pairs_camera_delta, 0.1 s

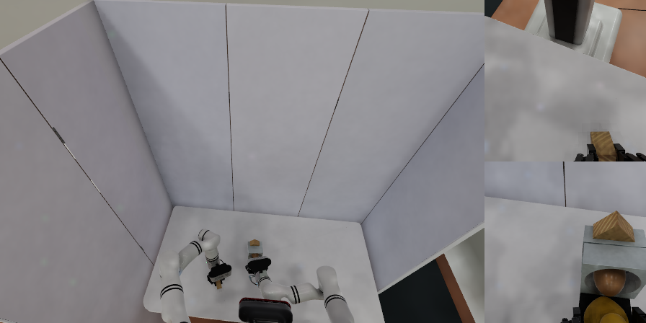R 64 506 1200, -14 2 99, 98 -11 14, 61. L -118 594 1199, 8 84 53, -95 23 -22, 24. Camera 1353, 1 -67 -74

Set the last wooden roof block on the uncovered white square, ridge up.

R: position x=+0 y=-1 z=-2 rotation rx=+0.0 ry=+0.0 rz=+0.1 grip=+1 | L: position x=+3 y=-5 z=-1 rotation rx=-0.1 ry=-1.1 rz=-1.0 grip=-24
